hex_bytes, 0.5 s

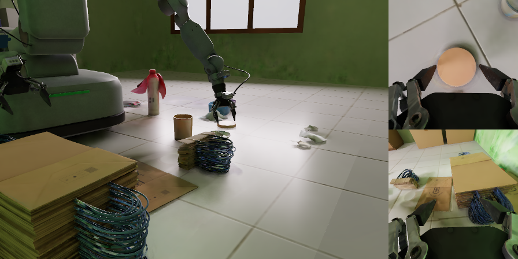R -443 186 786, 65 59 -48, -61 3 -79, 101. L 161 391 1399, 20 90 -37, -87 0 -49, 98. Camera 413, 0 29 96, 100 0 0

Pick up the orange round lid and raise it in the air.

8008008008008008000007CA7FE87C7FF8057F8362
